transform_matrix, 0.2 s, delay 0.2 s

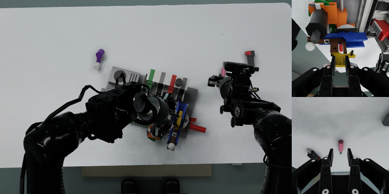R 501 -253 51, 50 -8 -87, 15 99 0, 35. L 341 -62 157, -8 -49 -87, 96 -27 7, 23. Camera 186 27 1243, 21 0 -98, -1 -100 0
right matrix: -0.856 0.149 0.495 0.501 0.127 0.989 -0.077 -0.253 -0.501 -0.003 -0.865 0.051; gripper: 0.035
left matrix: 0.268 0.960 -0.079 0.341 0.829 -0.272 -0.489 -0.062 -0.491 0.065 -0.869 0.157; gripper: 0.023

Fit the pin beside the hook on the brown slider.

right matrix: -0.857 0.148 0.494 0.512 0.127 0.989 -0.077 -0.255 -0.500 -0.003 -0.866 0.031; gripper: 0.034
left matrix: 0.267 0.961 -0.079 0.341 0.829 -0.271 -0.489 -0.063 -0.491 0.065 -0.869 0.157; gripper: 0.000
